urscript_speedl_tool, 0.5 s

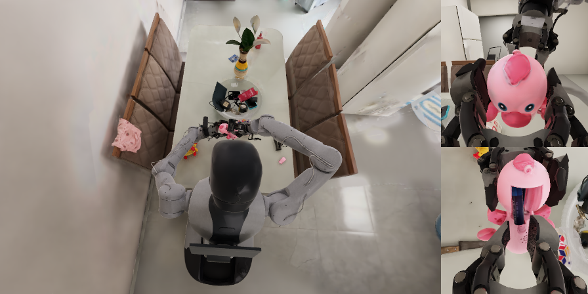R 88 1000 467, -65 72 22, 15 -16 98, 23. L 52 997 478, 89 -46 -2, -1 2 -100, 69. Camera 1272, 1 94 34, 100 -2 0

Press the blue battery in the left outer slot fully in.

speedl(in_tool([-0.044, 0.003, -0.039, -0.10, -0.24, 0.89]), a=5) # right
rq_move(111) # right
speedl(in_tool([0.000, 0.000, 0.000, 0.00, 0.00, 0.00]), a=5) # left
rq_move(196) # left
